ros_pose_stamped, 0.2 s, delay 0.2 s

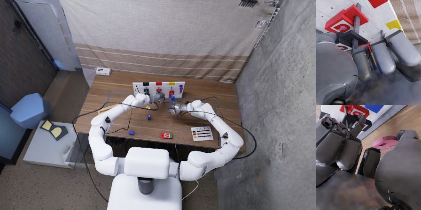R 587 -138 170, 71 7 -70, 11 -99 0, 39, tips -24 -140 237, -22 -185 237, -4 -138 138, 19 -142 130, 32 -145 124. L 694 -13 162, 87 8 -49, 9 -100 0, 42, tips -51 142 230, -50 193 231, -18 138 131, 4 142 127, 23 145 123. Camera -184 -41 1394, 54 2 -84, 7 -100 2
right_pose: {position: {x: 0.5866, y: -0.1381, z: 0.1705}, orientation: {x: -0.922, y: -0.050, z: -0.384, w: 0.018}}
right_gripper: {position: 0.0395}
right_thumb: {thumb_x: -0.0241, thumb_y: -0.1397, thumb_z: 0.2374}
right_index: {index_x: -0.0216, index_y: -0.1851, index_z: 0.2373}
right_middle: {middle_x: -0.0041, middle_y: -0.1380, middle_z: 0.1383}
right_ring: {ring_x: 0.0186, ring_y: -0.1419, ring_z: 0.1300}
right_little: {little_x: 0.0324, little_y: -0.1451, little_z: 0.1240}
left_pose: {position: {x: 0.6940, y: -0.0133, z: 0.1618}, orientation: {x: -0.863, y: -0.040, z: -0.503, w: 0.025}}
left_gripper: {position: 0.0417}
left_thumb: {thumb_x: -0.0511, thumb_y: 0.1425, thumb_z: 0.2302}
left_index: {index_x: -0.0499, index_y: 0.1932, index_z: 0.2313}
left_middle: {middle_x: -0.0184, middle_y: 0.1383, middle_z: 0.1307}
left_ring: {ring_x: 0.0042, ring_y: 0.1422, ring_z: 0.1273}
left_little: {little_x: 0.0225, little_y: 0.1445, little_z: 0.1231}

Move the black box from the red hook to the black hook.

right_pose: {position: {x: 0.5865, y: -0.1383, z: 0.1705}, orientation: {x: -0.921, y: -0.050, z: -0.385, w: 0.019}}
right_gripper: {position: 0.0000}
left_pose: {position: {x: 0.6635, y: -0.0153, z: 0.1590}, orientation: {x: -0.865, y: -0.039, z: -0.500, w: 0.026}}
left_gripper: {position: 0.0000}
left_index: {index_x: -0.0499, index_y: 0.1931, index_z: 0.2313}
left_little: {little_x: 0.0225, little_y: 0.1446, little_z: 0.1230}
